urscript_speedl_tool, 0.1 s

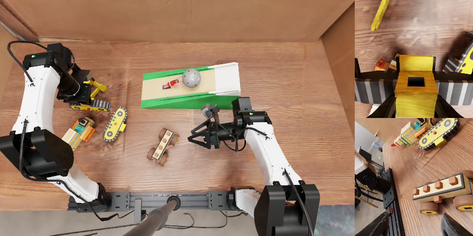R 52 667 165, -92 38 -2, 27 69 67, 43. L -351 692 303, 0 100 -1, 100 0 -7, 32. Camera 850, 0 95 33, 100 0 0

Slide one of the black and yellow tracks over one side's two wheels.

speedl(in_tool([0.000, 0.000, 0.000, 0.00, 0.00, 0.00]), a=5) # right
rq_move(126) # right
speedl(in_tool([0.002, 0.084, 0.003, 0.01, 0.01, 0.65]), a=5) # left
rq_move(255) # left
